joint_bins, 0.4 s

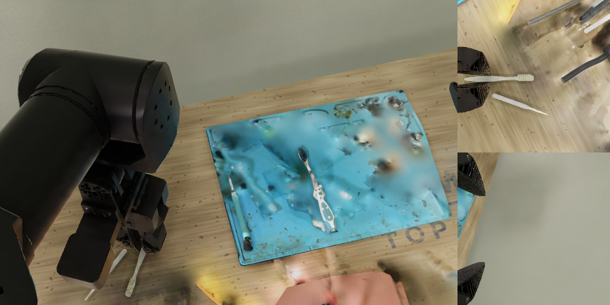R joints -4 -7 -30 -148 10 69 56, 483 -343 260, 94 24 -24, 25 -97 1, 92. L joints -93 5 -107 -42 -73 -76 -6, 520 83 13, 1 0 -100, 60 80 1, 8. Camera 162 94 761, 52 -20 -83, -37 -93 0

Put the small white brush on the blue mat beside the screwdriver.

128 128 128 128 128 128 128 255 119 134 134 120 145 119 109 0
